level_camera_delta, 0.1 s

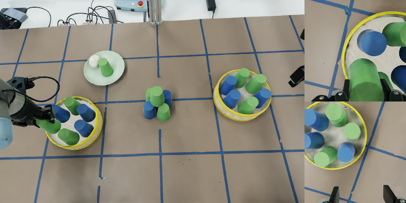R 452 569 317, 0 100 0, 93 0 36, 68. L -424 667 220, 0 100 1, 96 0 28, 48. Camera 813, -4 91 40, 100 5 0

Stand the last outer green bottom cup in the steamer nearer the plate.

R500500500500500500501 L500548499500500500460
